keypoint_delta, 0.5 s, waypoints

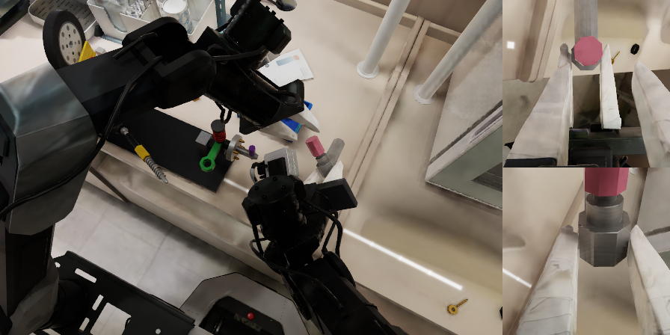R 131 532 221, 44 44 79, 73 -68 -2, 28. L 77 465 260, 69 72 -5, 72 -69 -1, 39. Camera 695, 0 92 39, 100 0 0

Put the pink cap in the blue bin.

R500500500520481499480519501 L523529493492508498502496498
